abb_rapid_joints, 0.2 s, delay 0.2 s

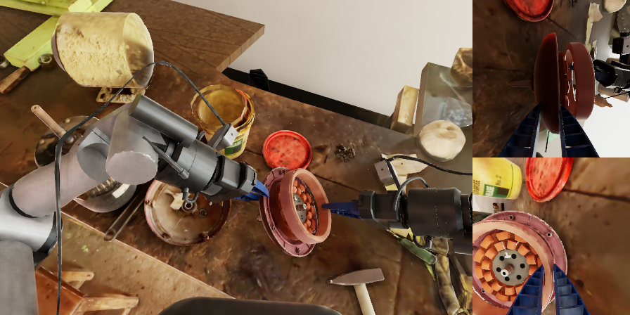R joints -49 -105 60 -109 21 -45 78, 351 -218 63, 26 73 -63, 0 -65 -76, 12. L joints -71 51 -38 -109 101 71 22, 345 -54 136, 0 -72 -69, -1 -69 72, 23. Camera 128 -15 659, 51 2 -86, 5 -100 0
T_ROB_R: MoveAbsJ [-48.7,-105.0,60.3,-109.4,21.4,-45.0,77.9], vmax, fine, tool0;
T_ROB_R: g_MoveTo 12.1;
T_ROB_L: MoveAbsJ [-70.5,51.0,-37.5,-108.9,100.7,70.9,22.3], vmax, fine, tool0;
T_ROB_L: g_MoveTo 22.7;

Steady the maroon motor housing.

T_ROB_R: MoveAbsJ [-48.4,-104.2,60.9,-111.0,22.7,-42.6,78.8], vmax, fine, tool0;
T_ROB_R: g_MoveTo 0.0;
T_ROB_L: g_MoveTo 15.9;
